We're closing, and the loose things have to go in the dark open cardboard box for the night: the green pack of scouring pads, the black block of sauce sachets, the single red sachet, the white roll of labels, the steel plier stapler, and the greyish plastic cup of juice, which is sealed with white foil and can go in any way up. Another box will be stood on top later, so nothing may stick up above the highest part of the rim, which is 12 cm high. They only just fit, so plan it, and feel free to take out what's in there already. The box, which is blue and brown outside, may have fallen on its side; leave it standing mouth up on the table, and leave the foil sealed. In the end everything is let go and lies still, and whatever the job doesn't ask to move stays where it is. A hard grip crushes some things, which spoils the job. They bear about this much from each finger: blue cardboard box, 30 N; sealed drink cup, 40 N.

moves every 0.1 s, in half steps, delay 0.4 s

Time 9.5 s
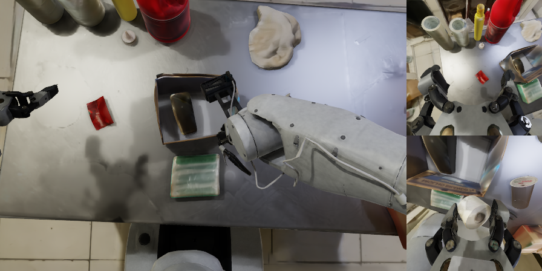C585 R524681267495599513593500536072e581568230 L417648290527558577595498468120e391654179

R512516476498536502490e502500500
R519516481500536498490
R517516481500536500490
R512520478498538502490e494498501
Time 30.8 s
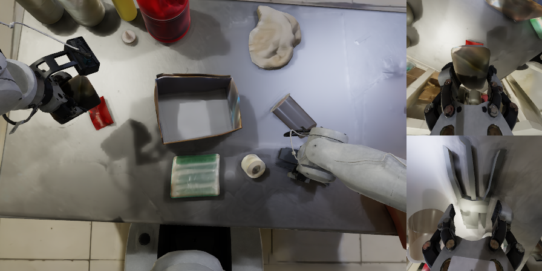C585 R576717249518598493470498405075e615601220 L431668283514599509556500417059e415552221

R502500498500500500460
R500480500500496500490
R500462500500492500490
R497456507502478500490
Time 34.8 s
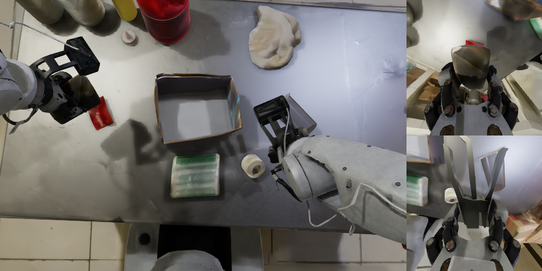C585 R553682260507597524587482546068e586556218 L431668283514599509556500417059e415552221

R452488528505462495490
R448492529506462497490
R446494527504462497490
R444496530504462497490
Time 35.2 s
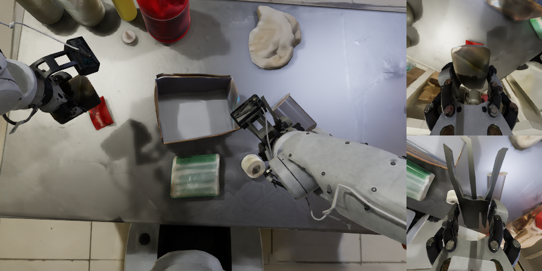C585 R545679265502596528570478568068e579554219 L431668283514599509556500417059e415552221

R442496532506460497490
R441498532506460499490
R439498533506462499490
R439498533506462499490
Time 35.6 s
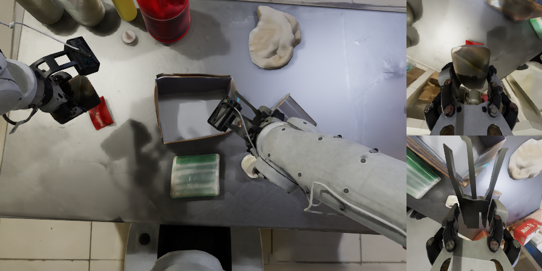C585 R535678271496595530548475584068e572554222 L431668283514599509556500417059e415552221

R436498531506460499490
R438498531506462499490
R442498530506466499490
R461498521504478499490
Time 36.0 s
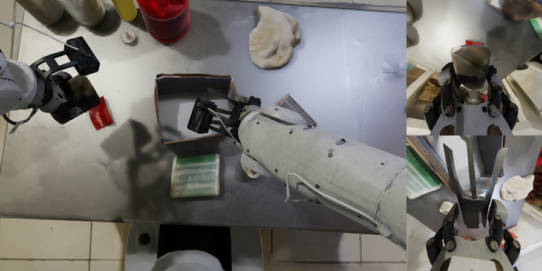C585 R523678277489594532522471593068e566556224 L431668283514599509556500417059e415552221

R468498515504482499490
R468500515504480499490
R468498515502482502490
R476498512502486502490
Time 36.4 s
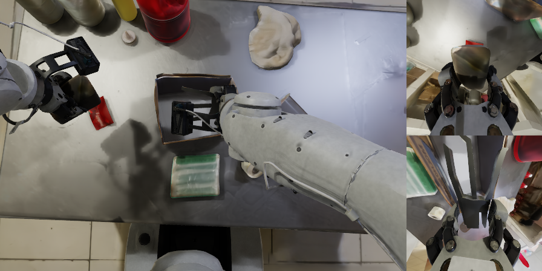C585 R513678282483593532500468595068e560558227 L431668283514599509556500417059e415552221

R481498509502490500490
R483500507500492500490
R483498507502492500490
R485498507502492500490
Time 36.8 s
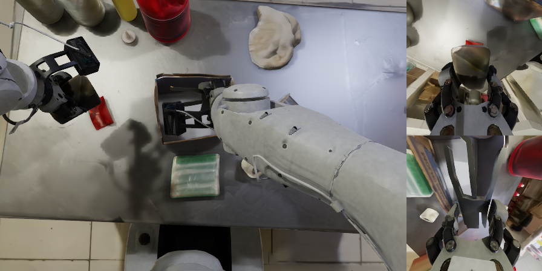C585 R508678285479593531488466593068e558560228 L431668283514599509556500417059e415552221

R485498505500492502490
R485498507500492502490
R489498506502494500490
R492498503
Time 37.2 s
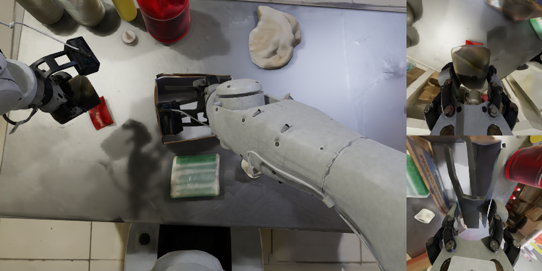C585 R505678286478593531483465592068e556561229 L431668283514599509556500417059e415552221

R496498501
hold
hold
hold
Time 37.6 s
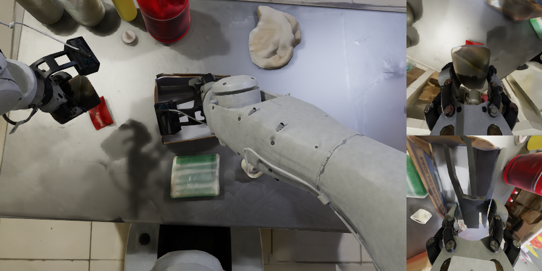C585 R504678287477592530479465591068e556562230 L431668283514599509556500417059e415552221

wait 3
R500526502
R503552504500498500490
R506576497
R504580497
R502556498
R500556498
R498560502e502550526
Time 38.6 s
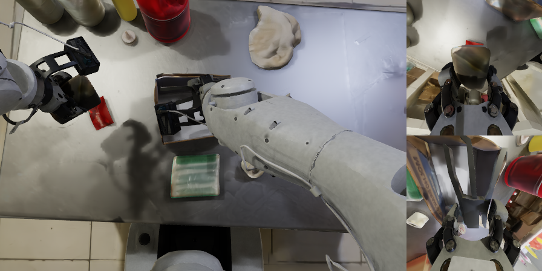C585 R503685288476592531478464591068e554566232 L431668283514599509556500417059e415552221

R501556496e508546523
R501548496
R498542500
R500540498
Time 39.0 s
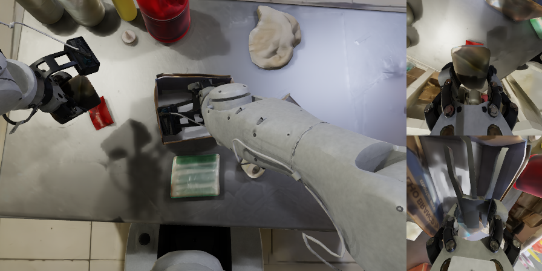C585 R503697289476592531478464591068e552574237 L431668283514599509556500417059e415552221

R500526498
R500522500
R500522500
R500522498e510522509
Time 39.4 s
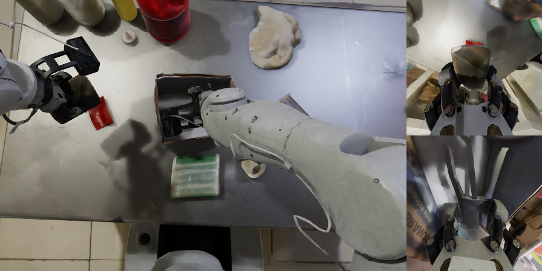C585 R503705289476592530478464591068e552582240 L431668283514599509556500417059e415552221

R502514498e511516506
R500510498
R500512498
R500514498
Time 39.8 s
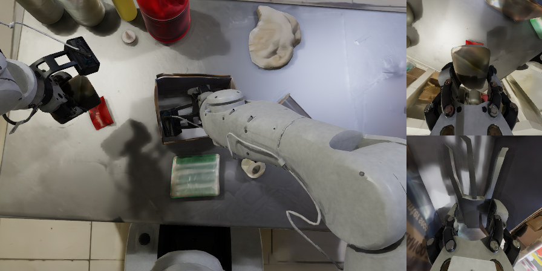C585 R503709289476592531478464591068e552585241 L431668283514599509556500417059e415552221

R500516498
R500514500
R500508498
R502504498
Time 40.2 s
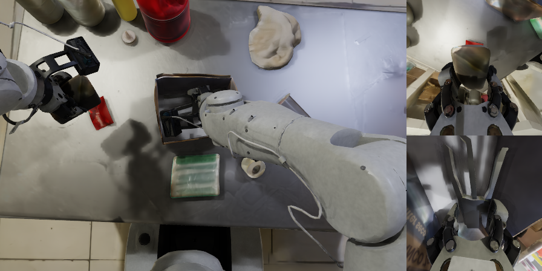C585 R502711289476592530479464591068e553587242 L431668283514599509556500417059e415552221

R502504498
R502504498
hold
hold
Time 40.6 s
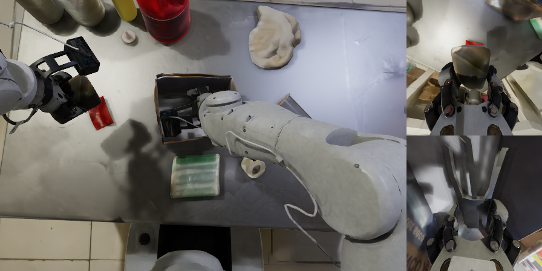C585 R502712289476592530478465591068e552589242 L431668283514599509556500417059e415552221

hold
hold
R500500500500500500514
R500500500500500500508
R500500500500500500505
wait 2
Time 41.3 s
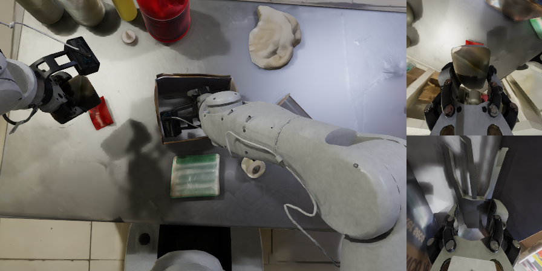C585 R502712289476592530478465591068e552589242 L431668283514599509556500417059e415552221

hold
hold
hold
hold
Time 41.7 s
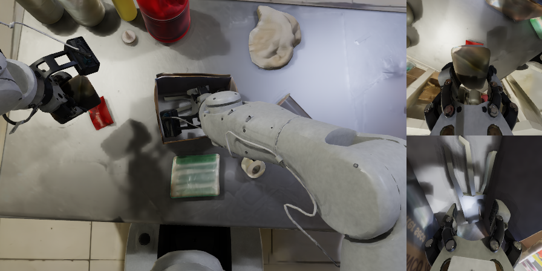C585 R502712289476592530478465591075e552589242 L431668283514599509556500417059e415552221

hold
R500500500500500500473
R500502502500500500473
R501502504500500500482
R501502504
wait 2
R500476498
